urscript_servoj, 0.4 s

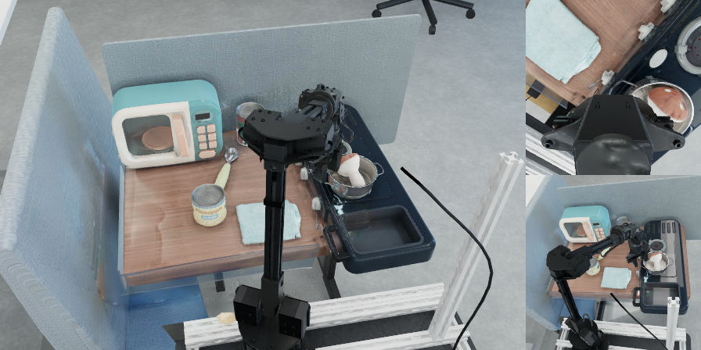R joints -30 10 12 1 67 -71, 288 -161 114, -2 -4 -100, 65 -76 1, 32. Camera -401 85 763, 73 -13 -67, -18 -98 0
servoj([-0.5163, 0.1769, 0.2071, 0.0110, 1.1748, -1.2362])
rq_move(90)

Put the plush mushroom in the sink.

servoj([-0.6158, 0.2461, 0.0874, 0.0289, 1.2350, -1.0521])
rq_move(86)
